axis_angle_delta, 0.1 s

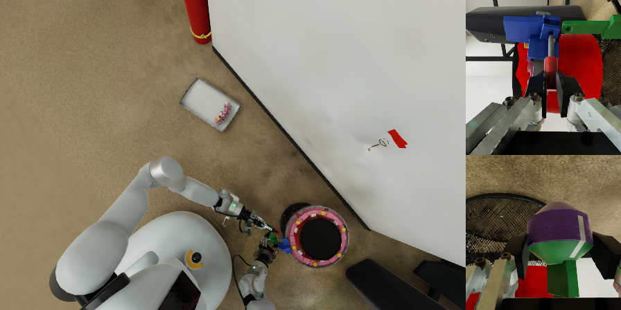R 320 -230 93, 68 7 -73, -4 100 5, 58. L 346 -181 212, 36 -93 -4, -4 2 -100, 14. Camera 382 164 1267, 4 5 -100, 76 -65 0

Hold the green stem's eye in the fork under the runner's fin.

right position: 0.2 -0.5 -0.4; rotation: 0.17 -0.03 -0.99 0.3; gripper: 4.5
left position: 0.0 0.0 0.0; gripper: 0.0
